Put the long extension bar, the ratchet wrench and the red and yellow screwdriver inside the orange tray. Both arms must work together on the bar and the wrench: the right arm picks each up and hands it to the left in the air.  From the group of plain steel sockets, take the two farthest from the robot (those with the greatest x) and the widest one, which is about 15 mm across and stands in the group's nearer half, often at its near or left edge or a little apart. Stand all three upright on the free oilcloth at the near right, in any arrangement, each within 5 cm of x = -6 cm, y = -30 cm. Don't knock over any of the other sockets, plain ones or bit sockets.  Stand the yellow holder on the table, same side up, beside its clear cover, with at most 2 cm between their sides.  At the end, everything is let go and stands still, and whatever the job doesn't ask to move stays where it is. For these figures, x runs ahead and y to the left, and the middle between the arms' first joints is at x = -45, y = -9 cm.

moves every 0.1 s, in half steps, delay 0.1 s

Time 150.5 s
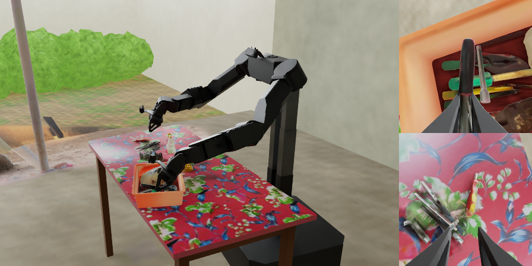C520 R428675750456589511490482598035e495634804 L456685593441581495515517597013e555631620

R468562522500534496500e488504453
R483556511502520494500 L497492497
R502552490502506494500 L495490496
R508530479 L495492496
R510518480 L497492497
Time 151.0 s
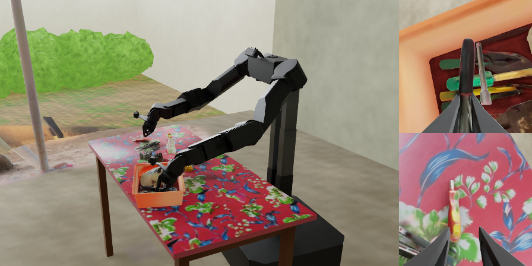C520 R421685756459589521510481598037e494635797 L455686592441581495515517597013e554630620

R509512482
R509510482
R509510482
R509510482
R508510484
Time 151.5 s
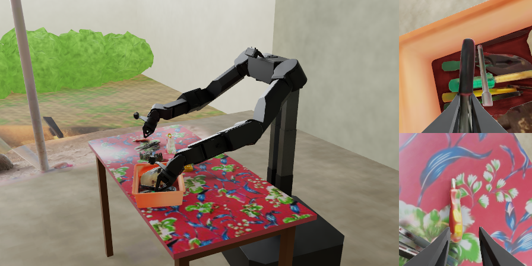C520 R422686756460589521510481598037e494635796 L455685592441581495515517597013e554630620

R505506491
R503502499
R500500500
hold
R500512500 L500500500500500500514
R500522500498500499500 L500500500500500500514
